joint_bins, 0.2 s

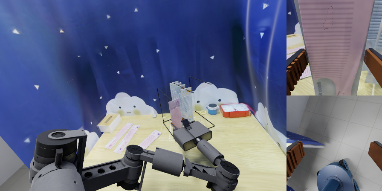R joints 92 9 -114 -65 -123 -107, 314 -486 417, 56 1 -83, -44 -85 -30, 68. L joints 13 87 -49 10 121 -113, 548 455 157, 28 96 0, 96 -28 0, 59. Base. Head 56 32. Camera 161 33 596, 44 80 -40, 79 -56 -24

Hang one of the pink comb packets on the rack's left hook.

128 128 128 128 128 128 255 128 125 127 128 127 128 183 128 128 128 128 128
